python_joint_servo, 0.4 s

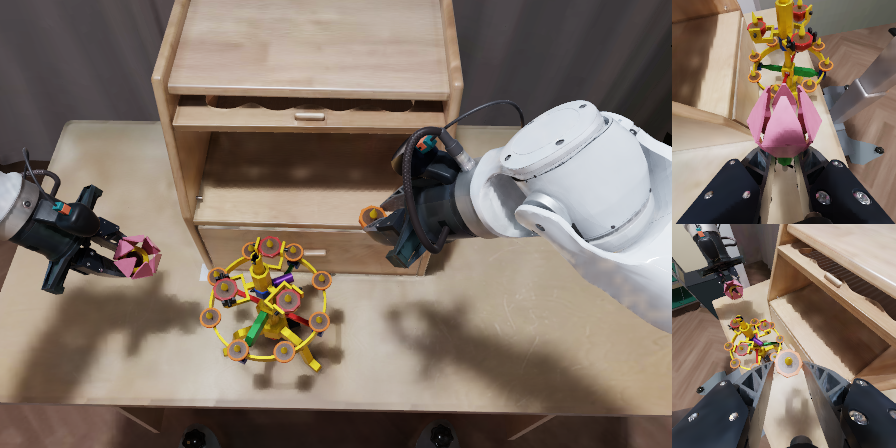R joints 20 -21 -8 -119 91 55 13, 418 -97 337, 34 54 -77, 84 -54 -1, 34. L joints -9 -26 22 -82 -40 -5 -72, 430 243 204, -3 -56 -83, -98 16 -7, 19. Camera 94 -45 861, 52 -1 -85, -1 -100 0
right.servo_j([0.351, -0.373, -0.141, -2.071, 1.594, 0.966, 0.235])
right.gripper.move(0.034)
left.servo_j([-0.157, -0.445, 0.387, -1.434, -0.699, -0.086, -1.249])
left.gripper.move(0.019)

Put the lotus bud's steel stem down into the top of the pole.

right.servo_j([0.519, -0.274, -0.254, -2.040, 1.329, 0.943, 0.635])
right.gripper.move(0.000)
left.servo_j([-0.172, -0.392, 0.350, -1.534, -0.816, -0.018, -1.218])
left.gripper.move(0.000)
